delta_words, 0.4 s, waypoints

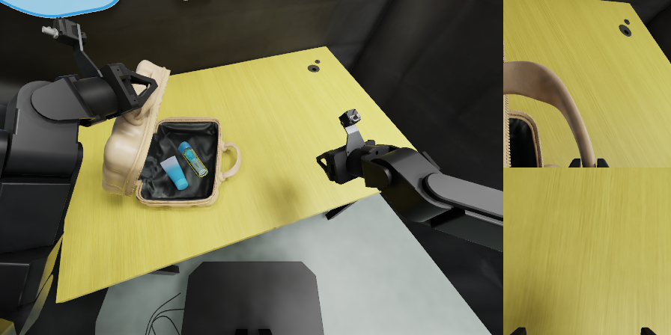R 197 418 266, -27 74 61, 91 0 40, 49. L -192 269 332, 44 40 81, 84 -51 -20, 7. Base. Camera 610, 2 87 49, 100 -2 0

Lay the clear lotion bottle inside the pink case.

R tipaway 0 open 1 L right 79 down 60 near 2 tipleft 18 close 4 B500500499
